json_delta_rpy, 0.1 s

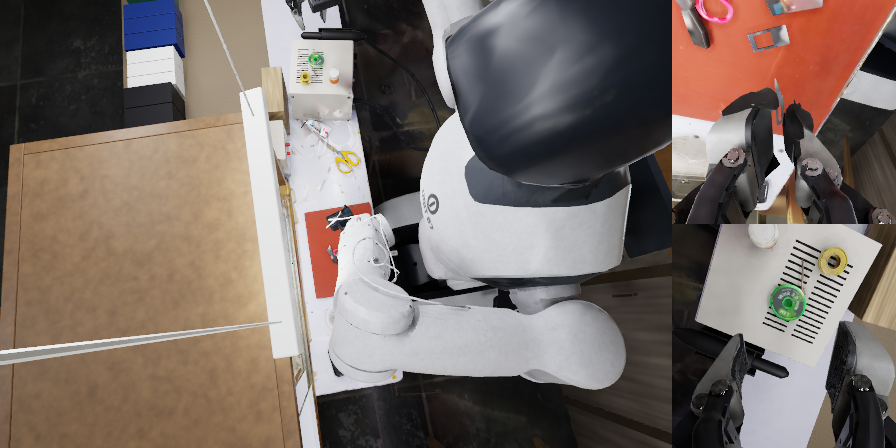R 259 -588 298, -9 38 -92, 97 23 0, 56. L 225 3 76, 0 0 -100, -96 -29 0, 4. Camera 318 149 1094, -4 -24 -97, -99 16 0

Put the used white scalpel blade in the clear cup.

{"left": {"position": {"x": 8.9, "y": 11.5, "z": 7.5}, "rotation": {"roll": -0.1, "pitch": -0.5, "yaw": -3.4}, "grip": 0.00}}
